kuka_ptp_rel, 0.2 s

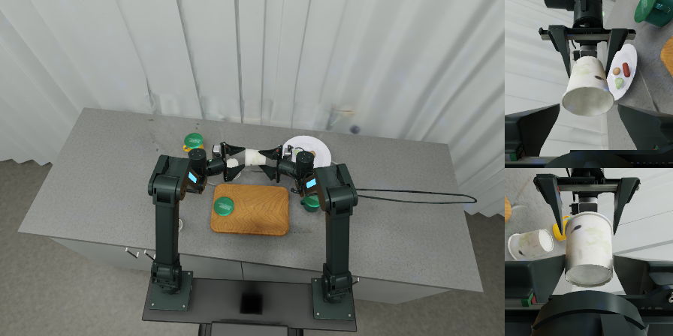R joints 13 126 59 54 -51 95, 453 -10 197, 42 89 -16, 35 1 94, 57. L joints -7 127 56 59 55 -95, 456 58 194, 45 -88 -15, -34 -1 -94, 79. Camera -150 -9 1169, 50 3 -87, 5 -100 0

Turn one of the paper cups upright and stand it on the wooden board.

R: GRIP(55.6)
L: PTP_REL {A1 -1.02, A2 0.00, A3 0.06, A4 0.20, A5 -1.00, A6 -0.34}
L: GRIP(78.8)
